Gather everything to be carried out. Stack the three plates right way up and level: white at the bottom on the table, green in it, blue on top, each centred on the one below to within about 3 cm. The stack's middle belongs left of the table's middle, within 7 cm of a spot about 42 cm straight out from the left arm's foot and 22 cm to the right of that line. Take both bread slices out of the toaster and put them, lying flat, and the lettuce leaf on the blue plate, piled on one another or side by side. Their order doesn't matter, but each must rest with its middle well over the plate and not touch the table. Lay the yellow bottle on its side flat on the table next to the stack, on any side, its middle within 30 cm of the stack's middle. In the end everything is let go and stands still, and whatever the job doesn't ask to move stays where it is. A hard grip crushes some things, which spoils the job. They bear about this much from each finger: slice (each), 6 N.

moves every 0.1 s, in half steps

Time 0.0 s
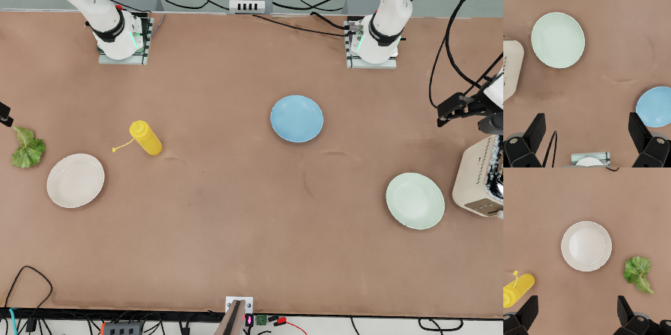C572 R349661329498600498400498506089e361595449 L616657323500600500401500510089e624595443

R526514505500498498460
R552526513502496494460
R576536516502494492460
R593542520502492488460
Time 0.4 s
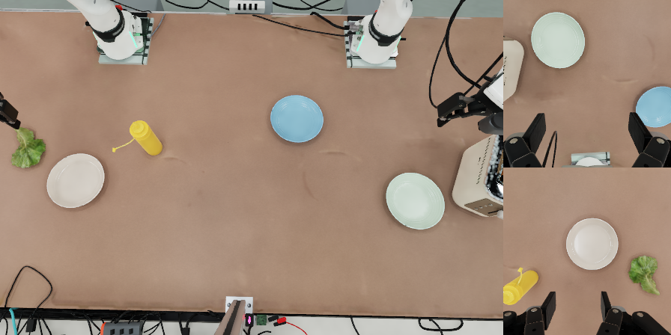C572 R355665330499600500400499503051e362595449 L616657323500600500401500510089e624595443

R597540524500494488469
R593538528500496488476
R591534532500496488488
R591532536498496488500
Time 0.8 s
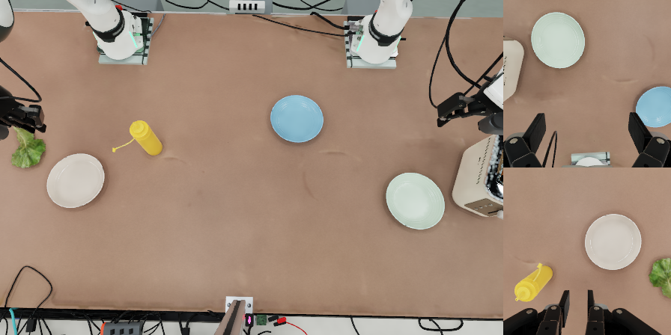C572 R368673331504600503400504498024e363595449 L616657323500600500401500510089e624595443

R591528536498496486500
R591528538498498486500
R591528540498498488500
R589528538500498488500
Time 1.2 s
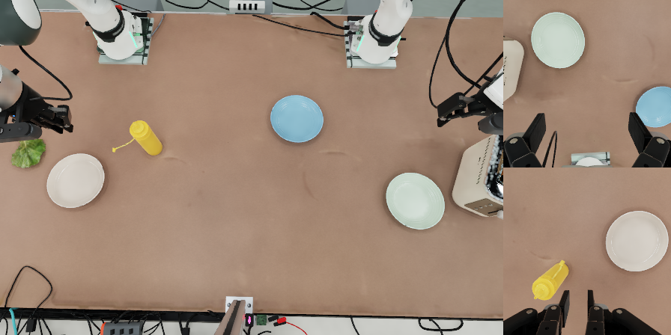C572 R381679334509599504401510494024e365595450 L616657323500600500401500510089e624595443

R591530538500498488500
R591530538500498488500
R589528536500498488500
R589528534500498488500
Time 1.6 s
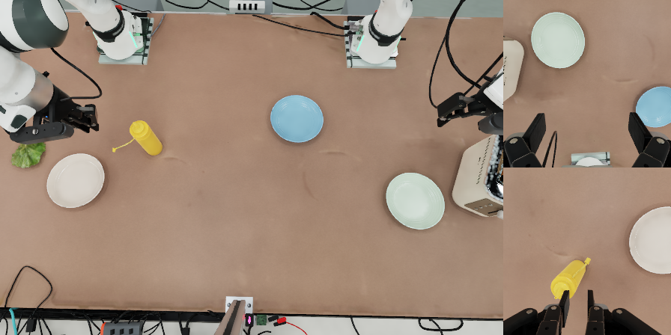C572 R394686338514599506402515490024e366595450 L616657323500600500401500510089e624595443

R589530534500498488500
R587530532500498488500
R589532530500498488500
R589534528500498488500
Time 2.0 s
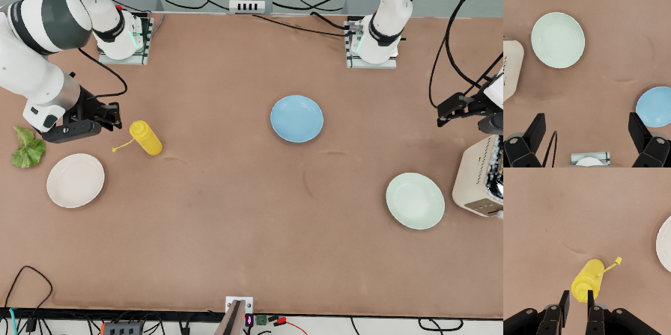C572 R407691342519598507403520486024e367595451 L616657323500600500401500510089e624595443

R589536524500496488500
R591538522502496488500
R591540520502496488500
R590542518502496486500
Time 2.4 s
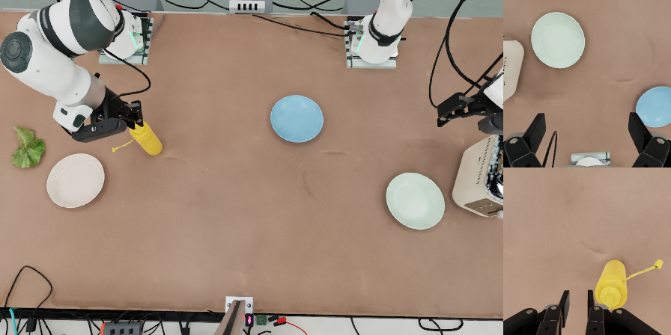C572 R420697346524597508405525483024e369595449 L616657323500600500401500510089e624595443

R590542518502496486500
R590542518502494486500
R590542518502492488500
R590540518502492488500
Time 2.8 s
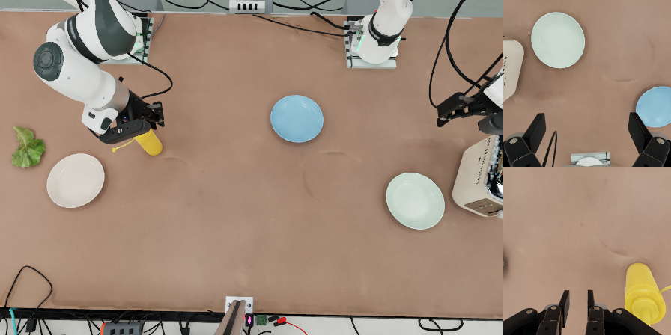C572 R432704349528595510406530481024e372596446 L616657323500600500401500510089e624595443

R592542518502492486500
R590540516502492486500
R590542516502490486500
R590542516502490486500
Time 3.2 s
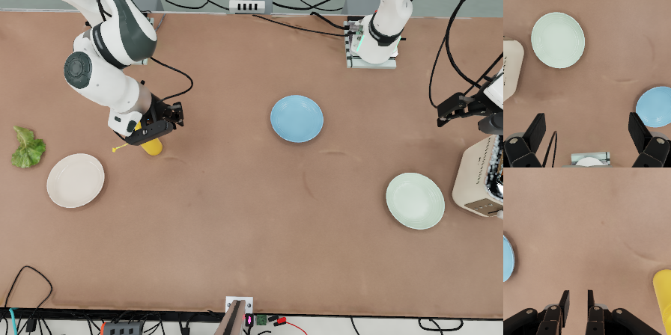C572 R445711353532594513409535478024e375598442 L616657323500600500401500510089e624595443

R592540514502490486500
R594538512502490486500
R596536510502490486500
R598534508502490486500
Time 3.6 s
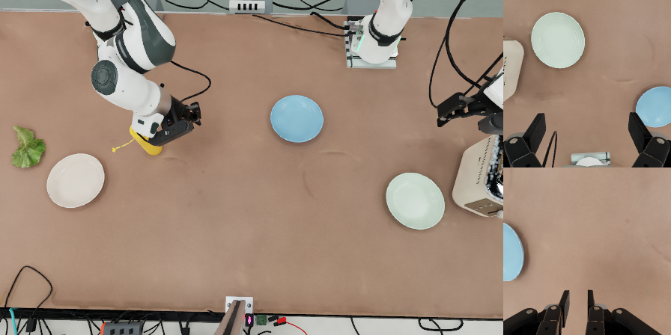C572 R457717356536592516411539474024e378601437 L616657323500600500401500510089e624595443

R600534506502492484500
R602536506502492484500
R600536506502490484500
R602538506504490484500
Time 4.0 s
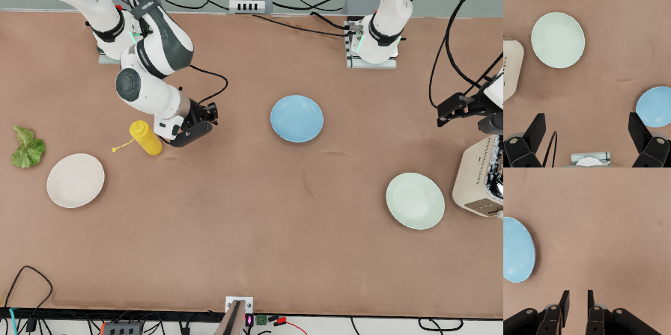C572 R470724360540590518415544471024e383604431 L616657323500600500401500510089e624595443

R604538505504490484500
R602536506502492484500
R604536505502492484500
R604536507502492484500
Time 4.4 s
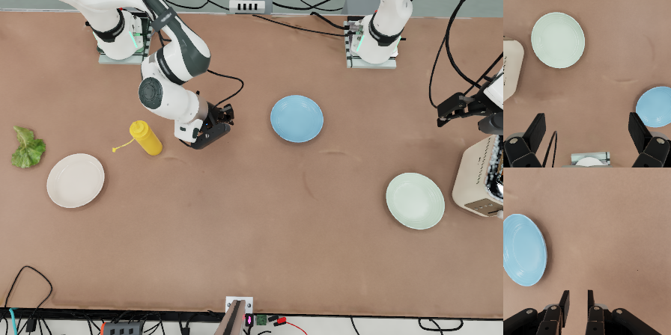C572 R482730363543588521418548468024e388609425 L616657323500600500401500510089e624595443

R604536507504492484500
R606536505504492484500
R606536505504492484500
R606536505502492484500
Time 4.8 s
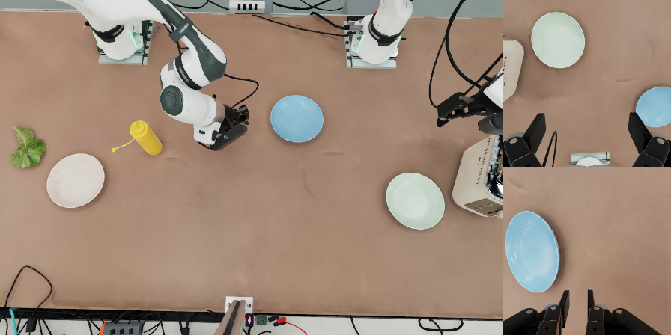C572 R495737366546585525422552466024e393616419 L616657323500600500401500510089e624595443

R604538505502492484500
R598536504502492484500
R588532502502494484500
R578526498502496486500
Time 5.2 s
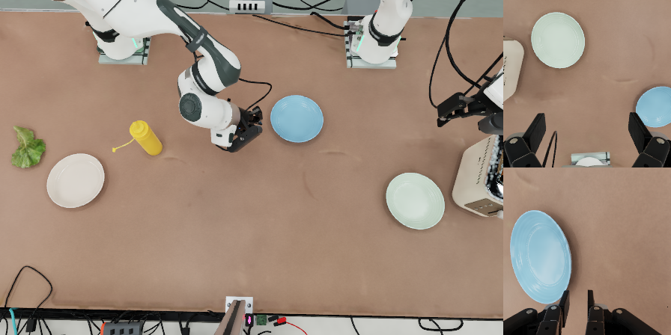C572 R506743368549583527426556463024e398623415 L616657323500600500401500510089e624595443

R560514495502498488500
R552510495502498490500
R546508495500498490500
R542508495500498492500
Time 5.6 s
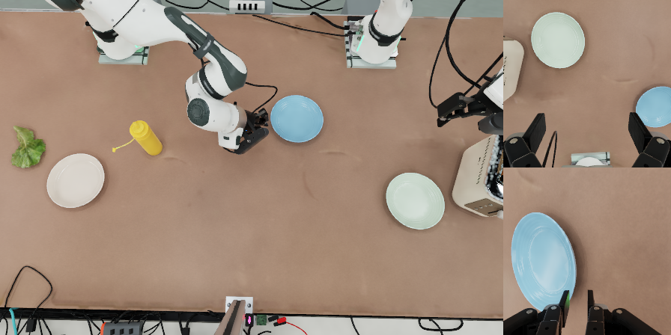C572 R511746369550582528427558463024e401627413 L616657323500600500401500510089e624595443

R538508497500498492500
R536508497500500492500
R536508495500500492500
R536508495500500492500
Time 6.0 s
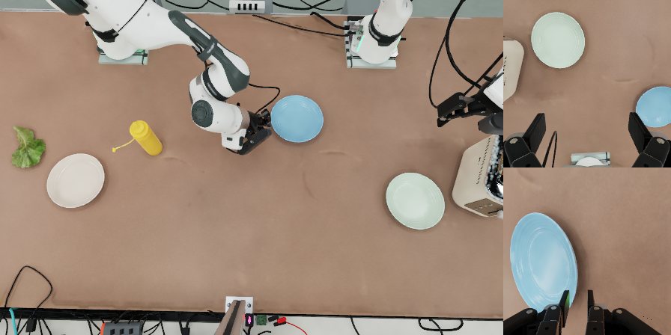C572 R513749369551581529427558463024e403630412 L616657323500600500401500510089e624595443

R534506495500498492500
R530502495500498492500
R526498493498500494500
R524494493498500494500
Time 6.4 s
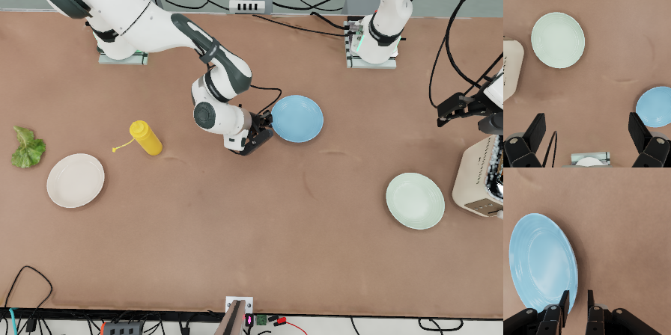C572 R515750369551581529428558463024e403631411 L616657323500600500401500510089e624595443

R522492493498500494500
R520492496
R518492494
R516494496
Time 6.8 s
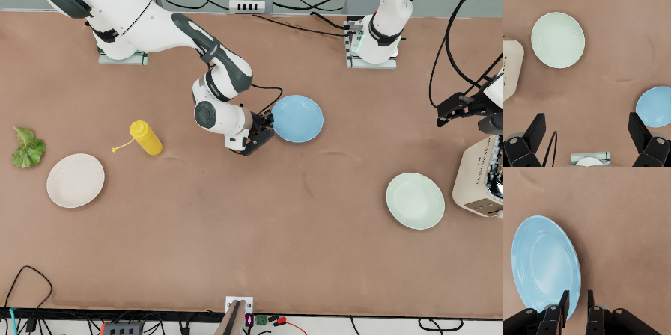C572 R516749369552581528429559462024e404631411 L616657323500600500401500510089e624595443

R512496498
R508500500
R504502500
hold
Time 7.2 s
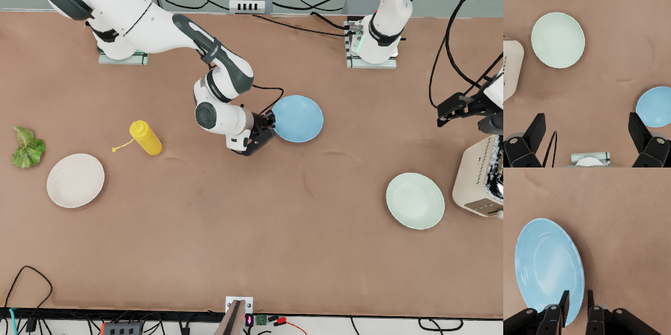C572 R517749369553580528429560462024e404632411 L616657323500600500401500510089e624595443

hold
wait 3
R508512506
R516528510
R524540513
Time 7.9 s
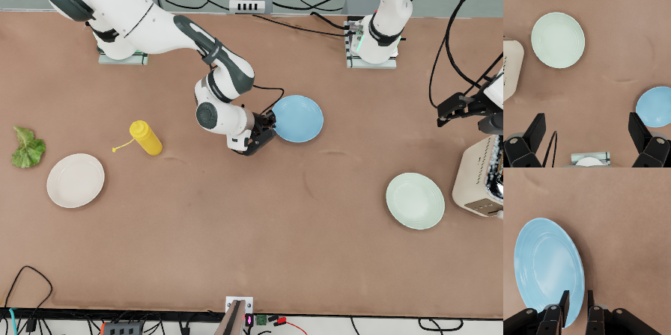C572 R518751369553580528429560462024e405633411 L616657323500600500401500510089e624595443

R528548515
R528546511
R524540507
R518530502
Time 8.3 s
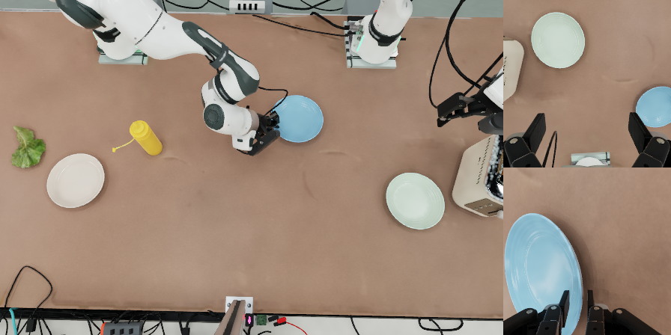C572 R522757372553580528429560463024e408638410 L616657323500600500401500510089e624595443

R514520500
R508510498
R504504498
hold
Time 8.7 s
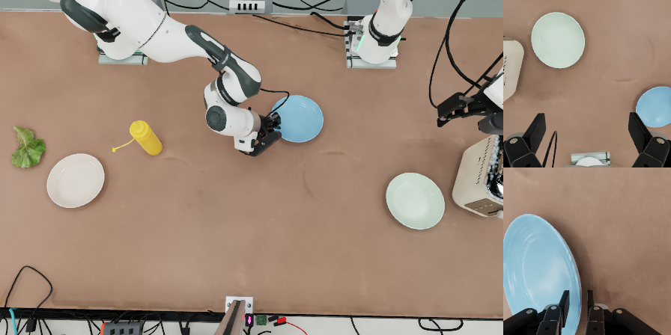C572 R523759372553580528430560463024e409640409 L616657323500600500401500510089e624595443

hold
R500502498500500500476
R500502498500500502476
R500502498500498502477
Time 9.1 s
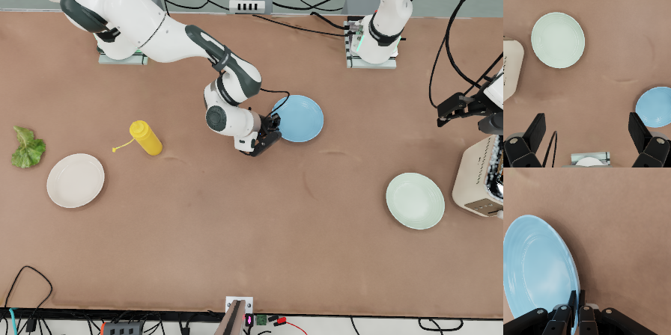C572 R523759372554580528430561463006e409640409 L616657323500600500401500510089e624595443

R500502500500498502494
R498502500500498502495
R496502500500498502495
R496490498500500502495
R496478500
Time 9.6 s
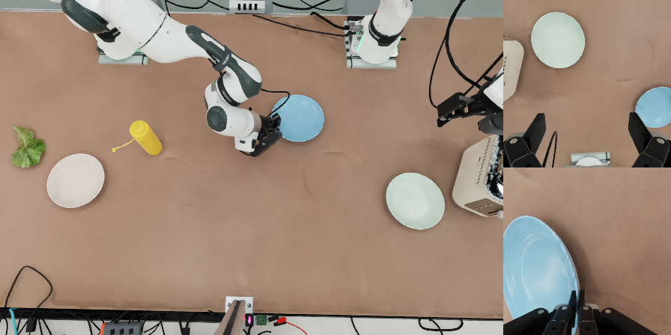C572 R524759372554580528430561463006e409640409 L616657323500600500401500510089e624595443

R496434500
R494390502
R490398506
R484420508
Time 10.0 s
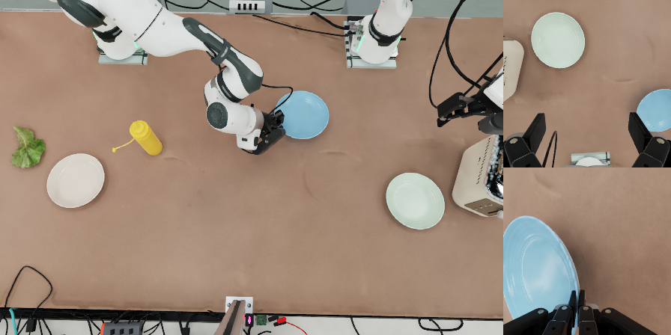C572 R526749370555578528431562462006e408637411 L616657323500600500401500510089e624595443

R476456513500500506495
R470486515502502508495
R468500517502502508495
R470498515502502508495
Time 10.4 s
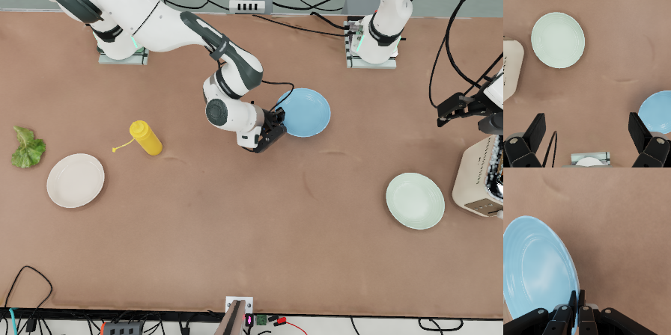C572 R526746370555579528431562462006e407634412 L616657323500600500401500510089e624595443

R474494513502502506495
R480488510
R486488506
R492492504
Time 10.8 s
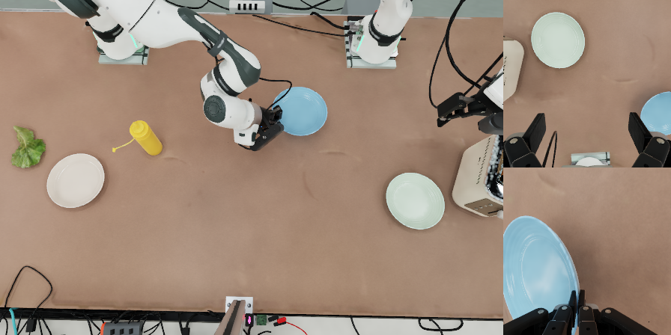C572 R523745372553580528429560463006e406632413 L616657323500600500401500510089e624595443

R496498502
hold
R504504500
R506504498
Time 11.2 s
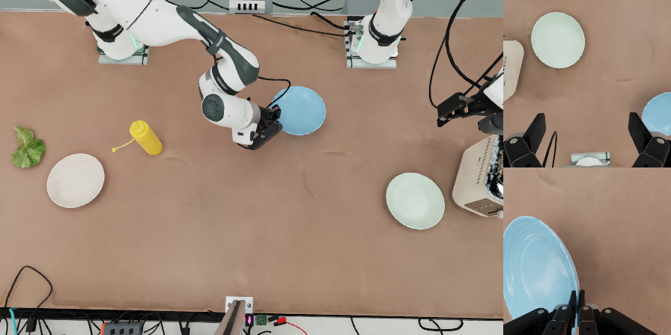C572 R522745372553580528429560463006e406631413 L616657323500600500401500510089e624595443

R508502498
R508502498
R508502498
R508502498
R508502498
R506504498
R506504496
R506504496
R506504496
R506502496
R506502496
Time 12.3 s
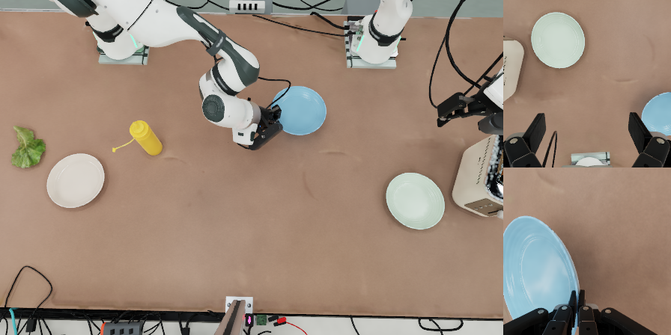C572 R523745372553580529429560463006e406631413 L616657323500600500401500510089e624595443

R506500498
hold
hold
hold
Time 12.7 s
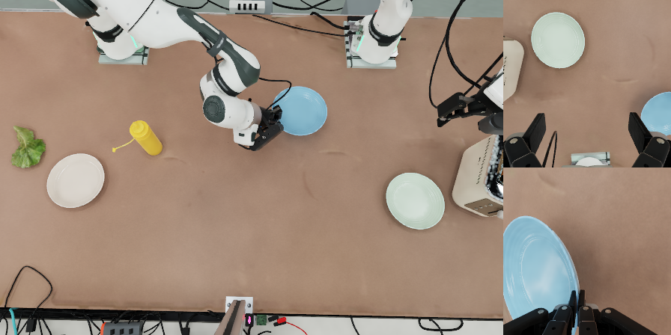C572 R523745372553580529430561463006e406632412 L616657323500600500401500510089e624595443

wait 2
R468500501
R438500501498498502495
R410500504
R388496511
R378488517498498504495
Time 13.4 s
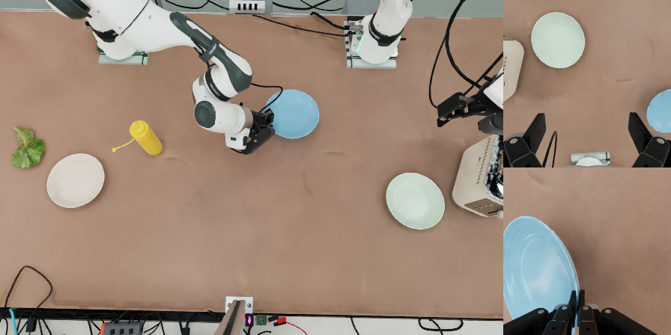C572 R515748370553580529430560462006e402630411 L616657323500600500401500510089e624595443

R376480521
R377478525
R377478527500502504495
R377480529
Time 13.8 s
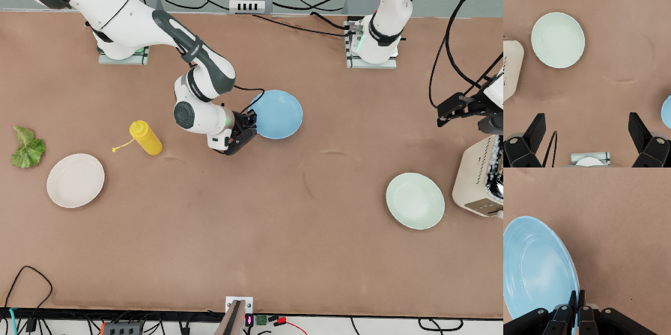C572 R500748369551581530429559461006e395624412 L616657323500600500401500510089e624595443

R377480529
R377480529498502502495
R377480527498502504495
R383490527
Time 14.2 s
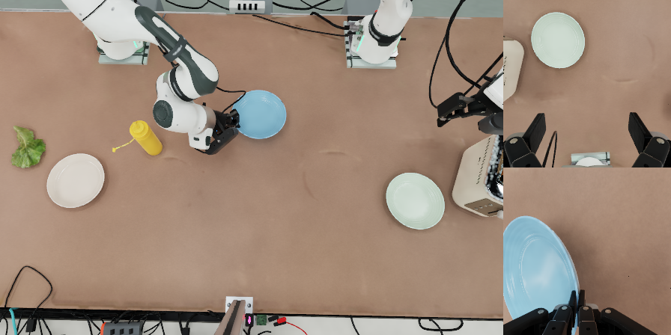C572 R485748370550582529428558461006e388618414 L616657323500600500401500510089e624595443

R395498529
R421500526
R443510525
R460516521
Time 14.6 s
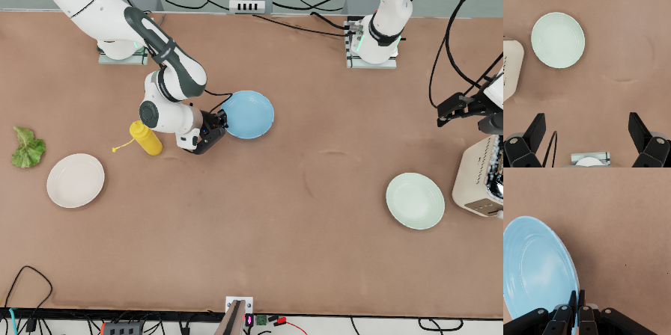C572 R476750371549582530428557461006e385616415 L616657323500600500401500510089e624595443

R470516519
R476520513
R480522508
R482524506
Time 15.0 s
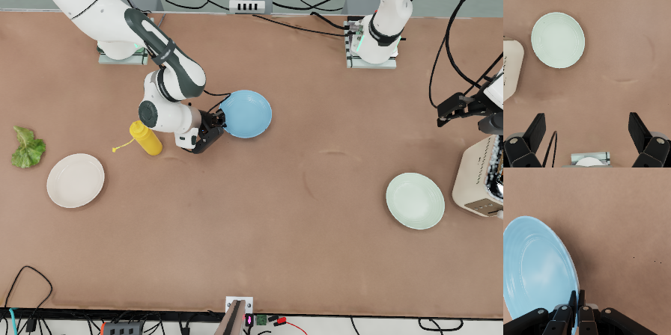C572 R474753373548582530428557460006e385616415 L616657323500600500401500510089e624595443

R484526504
R486526504
R486526504
R488524502
